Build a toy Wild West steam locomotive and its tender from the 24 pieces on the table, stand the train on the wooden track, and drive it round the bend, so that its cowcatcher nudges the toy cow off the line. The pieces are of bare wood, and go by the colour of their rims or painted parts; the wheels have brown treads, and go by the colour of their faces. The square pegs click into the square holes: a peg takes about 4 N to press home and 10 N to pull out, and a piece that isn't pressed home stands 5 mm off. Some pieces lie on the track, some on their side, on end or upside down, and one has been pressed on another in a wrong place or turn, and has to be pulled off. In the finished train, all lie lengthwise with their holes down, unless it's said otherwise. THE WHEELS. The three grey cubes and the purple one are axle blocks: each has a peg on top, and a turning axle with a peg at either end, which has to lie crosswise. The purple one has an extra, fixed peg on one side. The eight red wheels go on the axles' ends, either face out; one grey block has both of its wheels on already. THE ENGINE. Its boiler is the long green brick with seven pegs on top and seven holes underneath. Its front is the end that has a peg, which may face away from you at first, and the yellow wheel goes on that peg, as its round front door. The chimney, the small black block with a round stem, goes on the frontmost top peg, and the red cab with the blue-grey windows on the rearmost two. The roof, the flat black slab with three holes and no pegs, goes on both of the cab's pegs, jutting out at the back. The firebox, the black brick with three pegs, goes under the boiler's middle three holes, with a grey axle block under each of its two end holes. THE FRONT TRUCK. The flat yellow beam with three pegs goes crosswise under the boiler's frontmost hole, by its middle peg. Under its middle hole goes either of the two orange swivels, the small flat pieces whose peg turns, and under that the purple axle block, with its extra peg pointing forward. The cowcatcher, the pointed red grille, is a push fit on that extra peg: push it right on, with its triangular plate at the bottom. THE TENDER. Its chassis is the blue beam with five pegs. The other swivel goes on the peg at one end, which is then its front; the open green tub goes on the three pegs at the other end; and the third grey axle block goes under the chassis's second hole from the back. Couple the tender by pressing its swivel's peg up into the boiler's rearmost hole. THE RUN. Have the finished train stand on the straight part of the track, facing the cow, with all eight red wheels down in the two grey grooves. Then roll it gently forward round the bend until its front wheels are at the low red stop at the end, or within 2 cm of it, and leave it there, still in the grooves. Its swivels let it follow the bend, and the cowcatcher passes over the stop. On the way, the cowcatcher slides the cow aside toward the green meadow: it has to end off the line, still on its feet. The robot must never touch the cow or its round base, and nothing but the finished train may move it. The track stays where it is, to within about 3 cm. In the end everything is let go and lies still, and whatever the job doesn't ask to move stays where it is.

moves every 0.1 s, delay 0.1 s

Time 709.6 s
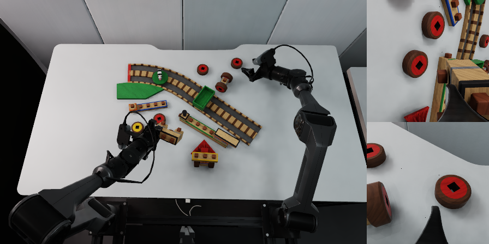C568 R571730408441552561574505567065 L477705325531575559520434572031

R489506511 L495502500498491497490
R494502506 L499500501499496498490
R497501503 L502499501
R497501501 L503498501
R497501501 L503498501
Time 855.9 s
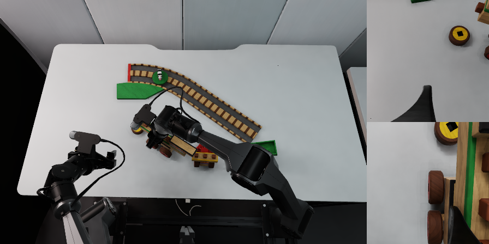C568 R478714323477596512557503582031 L438700302508583556599500485074

R502502501
R502502501
R501502501
hold
hold
hold
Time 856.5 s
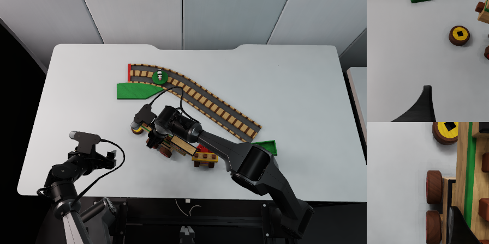C568 R478714324477597513557503582031 L438700302508583556599500485074

R500502497499499499490
R499503494498499499490
R499503494
R499504495
R499504495
R499505495
R499505495
R499506495
R499506495
R499506495
R499507495
R499507495
R499507497
R499505498
R499504499
R498504499
R498503499
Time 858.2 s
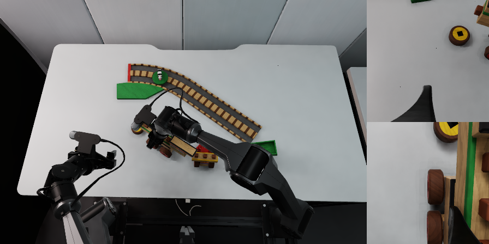C568 R478715323478597512557503582031 L438700302508583556599500485074

R499503499
hold
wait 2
R499503500
R500507500
R509526494496499494490
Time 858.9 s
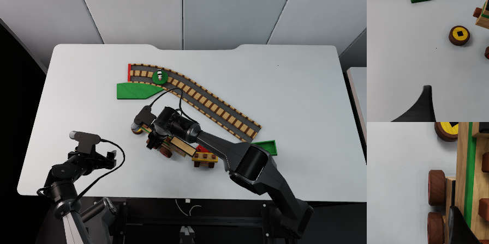C568 R478717323478597511557503582031 L438700302508583556599500485074

R519543488493499488490
R530559481489499483490
R540574475486500478490
R538571476486500479490
R535564477487500480490
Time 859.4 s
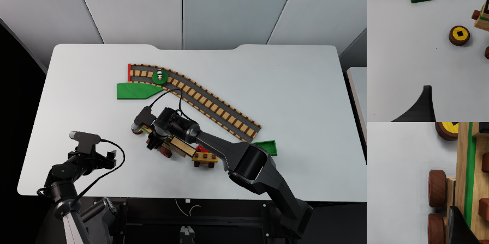C568 R478718323478597511557503582031 L438700302508583556599500485074

R518534488494500490490
R501505498499500499490
R499501500500500501490
R499499500501500501490
hold
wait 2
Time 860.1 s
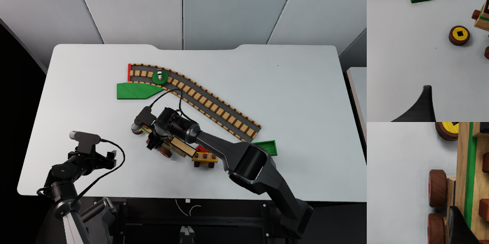C568 R478718323478597511557503582031 L438700302508583556599500485074

hold
hold
hold
hold
hold
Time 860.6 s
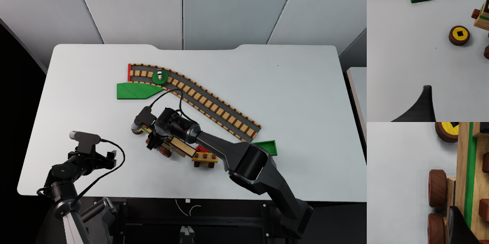C568 R478718323477597512557503582031 L438700302508583556599500485074

hold
R501496499
R502491498499500499490
R503477498
R503464499499501499490
R504446498500506502490
R505434495502510506490
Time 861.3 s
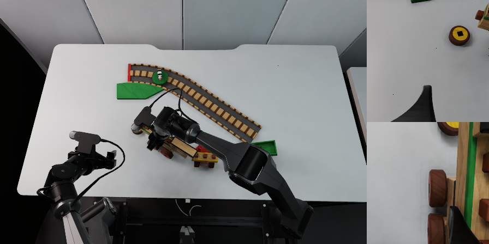C568 R479713322481598509558504582031 L438700302508583556599500485074

R514431486501516508490
R520435480501519509490
R531449472498524507490
R539462468496528505490
R543476466494531503490
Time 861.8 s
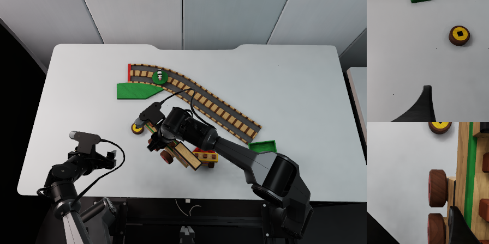C568 R488693310477596513577510563031 L438700302508583556599500485074

R545485466494532502490
R547494468494533501490
R547500469495533500490
R545509473496532499490
R542516476497531497490
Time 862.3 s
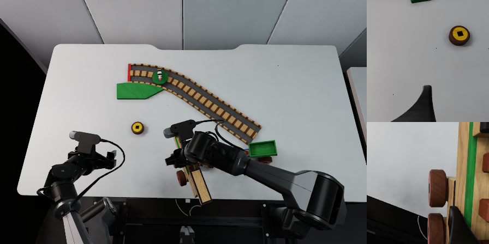C568 R507694293486598513597511521031 L438700302508583556599500485074

R538525480497528495490
R535532482498526494490
R522532489499517496490
R510530494500509498490
R502518500
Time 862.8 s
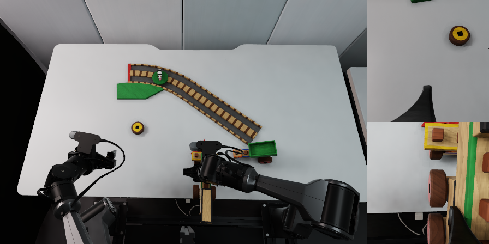C568 R520707283498599511600503490031 L438700302508583556599500485074

R499511502
R500504503
R500501504
R500499504
R500498504
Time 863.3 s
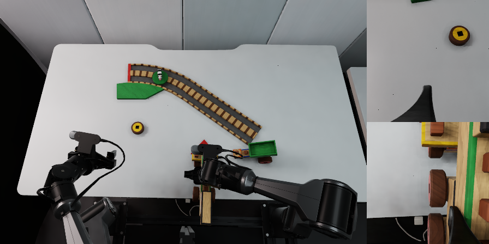C568 R520711283497599511599504490031 L438700302508583556599500485074

R500499504
R500499504
R500498503
R499498502
R499498502
R499498501
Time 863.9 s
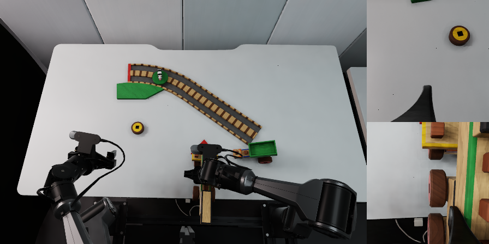C568 R519711283498599512599503491031 L438700302508583556599500485074

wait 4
R501502500500500499490
R502503501
R501504500
R501506500
R501506500
R501506499
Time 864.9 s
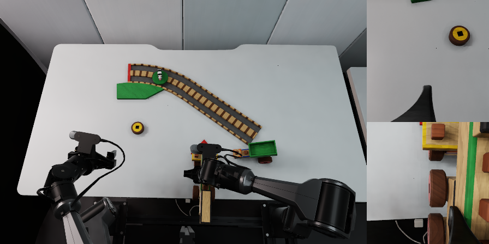C568 R520711284499599512600502490031 L438700302508583556599500485074

R501505499
R501505499
R501504499
R501505499
R501505499
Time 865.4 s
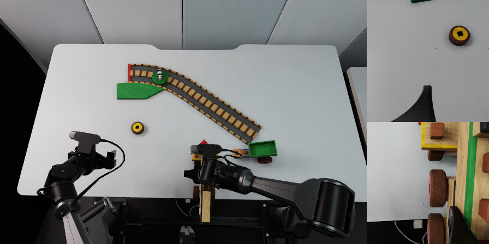C568 R520712284499599512599502490031 L438700302508583556599500485074

R500505499
R500505499
R500505499
R500505499
R500506499
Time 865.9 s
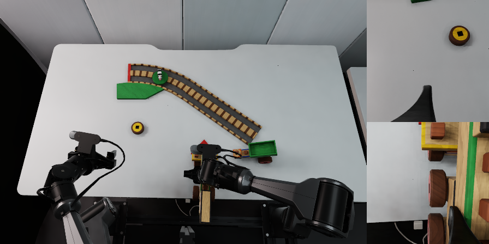C568 R520712284499599512599502490031 L438700302508583556599500485074

R500505499
R501504499
R501503499
R501503499
R501503499
R501503499
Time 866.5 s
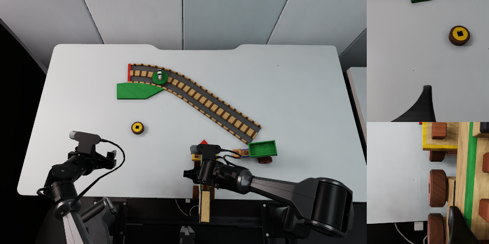C568 R519713284498599512599503490031 L438700302508583556599500485074

R501502499
hold
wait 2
R501503500
R501506499
R503510495498501498490
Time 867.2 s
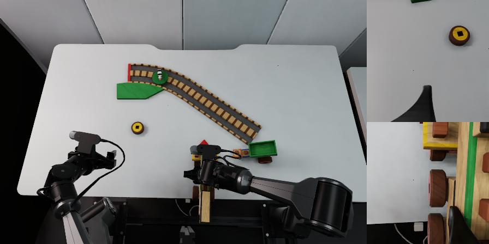C568 R520714284499599512599503490031 L438700302508583556599500485074

R506513492496502496490
R508515488494503495490
R511517485493504494490
R510513486494503495490
R510512488495502495490
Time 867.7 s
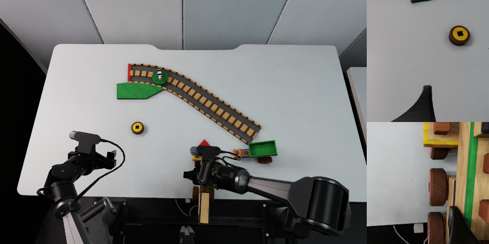C568 R519716283499599511599502488031 L438700302508583556599500485074

R506506495498500497490
R502499502502498499490
R501498503
R500497504502498500490
R500497503
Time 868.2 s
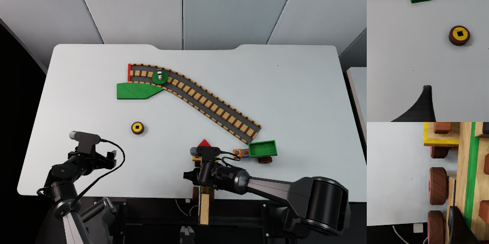C568 R519716283499599511599502489031 L438700302508583556599500485074

R499497502
R499497502
R499497502
R499497502
R499497501
R498497501
R499498501
R499498501
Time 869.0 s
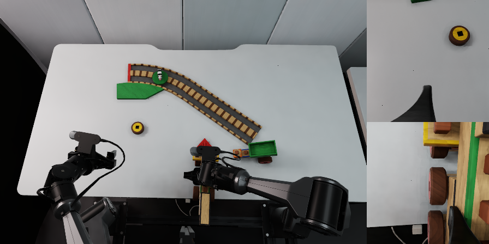C568 R520716283499599512599502490031 L438700302508583556599500485074

R499498501
R499498501
R499498500
R499498500
R499498500
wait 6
R504503497499499502490
R508506494497497503490
R505508491494503500490
R500509490492510496490
R503510491494506494490
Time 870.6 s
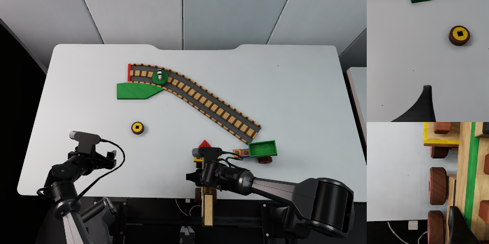C568 R521716282499600509599502490031 L438700302508583556599500485074

R510513491496498493490
R510517489498501494490
R507519487498508495490
R510518488496504497490
R515516491494497499490
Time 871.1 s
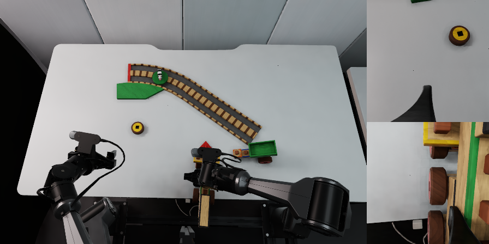C568 R519716281499600510599502485031 L438700302508583556599500485074

R512514491492499496490
R507512490491507493490
R506513490494506493490
R510515490497502494490
R506509499502497497490
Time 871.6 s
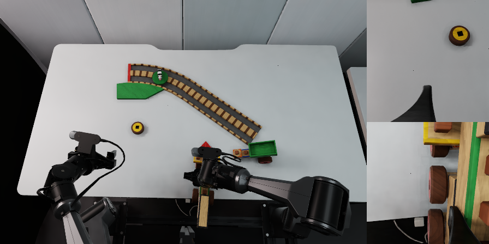C568 R520716281499600506599502485031 L438700302508583556599500485074

R501501508505496499490
R499499509505496500490
R498498508504497501490
R497499505502499501490
R497499503
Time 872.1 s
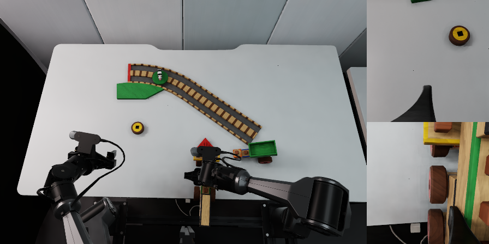C568 R520716283501599511599501490031 L438700302508583556599500485074

R498500501
R498501500
R498501500
hold
R503506497501499501490
R508511493500497501490
R507511490496504499490
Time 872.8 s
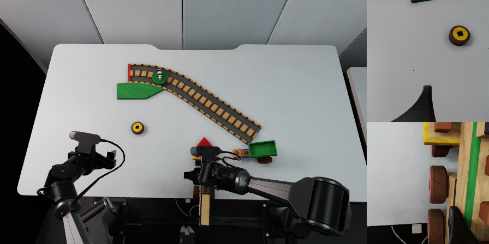C568 R520717283499599512600502491031 L438700302508583556599500485074

R503509488492511497490
R507509488491506495490
R514511487492498493490
R513516487494501491490
R509519485496508490490
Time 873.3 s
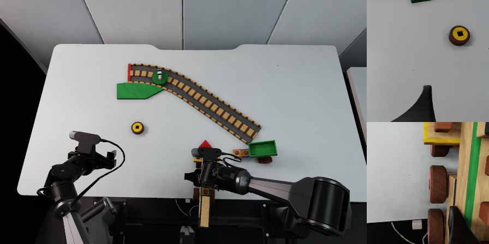C568 R520717281499600509599502488031 L438700302508583556599500485074

R513519486496505493490
R519519488497498497490
R516516489494500496490
R509512490492507495490
R510512491493506493490
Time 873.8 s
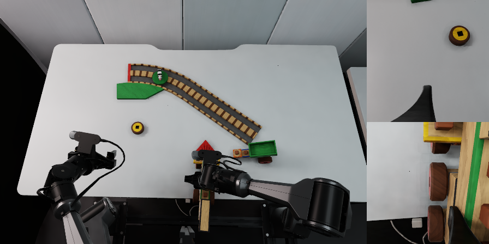C568 R520718280498600508599503486031 L438700302508583556599500485074

R514513492495501492490
R508505502500497495490
R501495511505495498490
R500494512505495499490
R498493511505496500490
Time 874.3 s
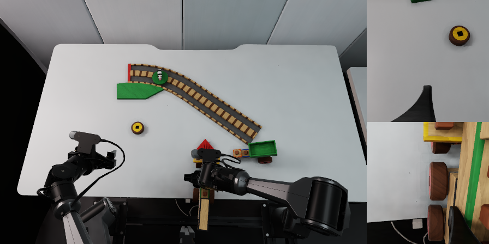C568 R520717282500600510599501489031 L438700302508583556599500485074

R498496506503498501490
R500497503
R500499501
hold
hold
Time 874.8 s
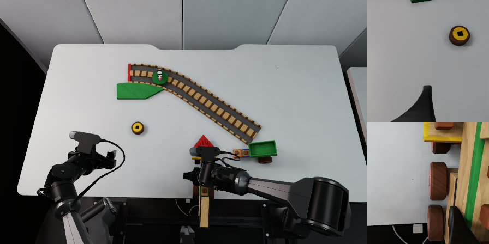C568 R519716283499599512600502491031 L438700302508583556599500485074

hold
R506504496498499500490
R511509492497498501490
R509511488493505498490
R504511486490512495490
R506510487491506493490
R513511489494498492490
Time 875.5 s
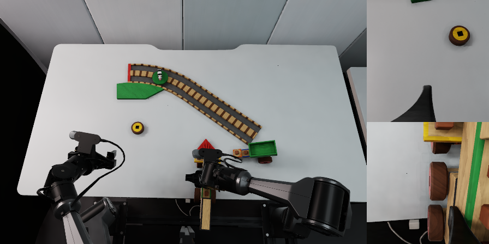C568 R520717280500600506599501486031 L438700302508583556599500485074

R512516488496502492490
R508520485497509492490
R512519487496505495490
R517517489495497498490
R514515490493499496490
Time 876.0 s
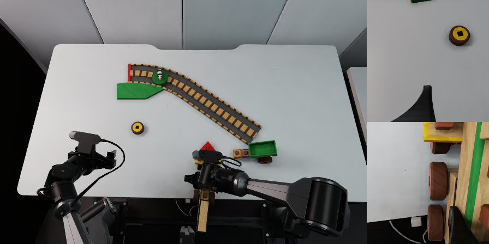C568 R521718279500600507599501484031 L438700302508583556599500485074

R508513490491505493490
R509514490493504492490
R512516491496500492490
R505506502502496496490
R497496514507493500490
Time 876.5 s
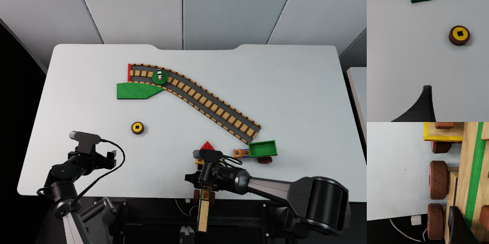C568 R521718279500600505599500483031 L438700302508583556599500485074

R496494516507494501490
R494493514506495502490
R495495508504497501490
R496497504
R497498502
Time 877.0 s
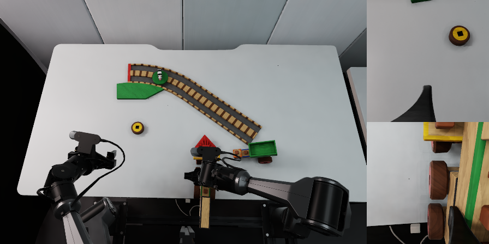C568 R520716283500599512600501490031 L438700302508583556599500485074

R498499501
R498499500
R498499500
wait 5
R502498499499500499490
R504495498498500498490
R503489499
R503485499
